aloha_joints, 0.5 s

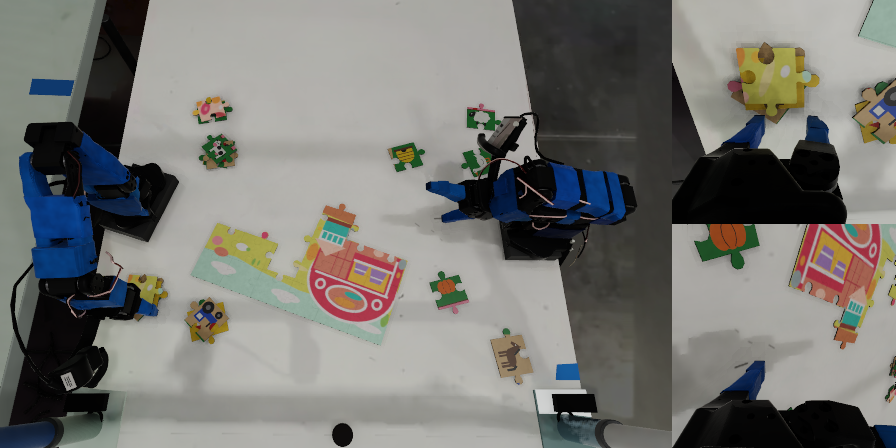R joints 2 -101 88 68 5, -4 -168 58, -2 58 -82, -7 81 58, 114. L joints 70 2 29 58 86, -182 277 30, -2 -1 -100, 0 -100 1, 33. Camera -262 -18 636, 37 2 -93, 8 -100 1
[1.221, 0.027, 0.505, 1.019, 1.493, 0.29, 0.043, -1.764, 1.528, 1.192, 0.091, 1.00]

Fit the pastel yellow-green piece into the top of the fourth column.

[1.229, 0.039, 0.540, 0.978, 1.501, 0.29, 0.043, -1.764, 1.528, 1.192, 0.091, 1.00]
